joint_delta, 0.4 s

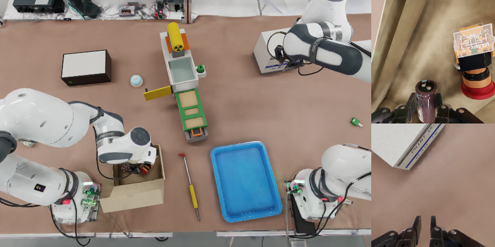R joints -32 -13 46 -134 10 125 47, 468 -392 254, 0 0 -100, -61 -79 0, 15. L joints -21 6 -45 -163 11 146 -26, 93 295 23, -12 33 -93, -78 -62 -12, 29. Camera -86 18 1053, 35 1 -94, -1 -100 -1

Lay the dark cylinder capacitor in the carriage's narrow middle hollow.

R500500500500500500500499 L515403447508357431605471
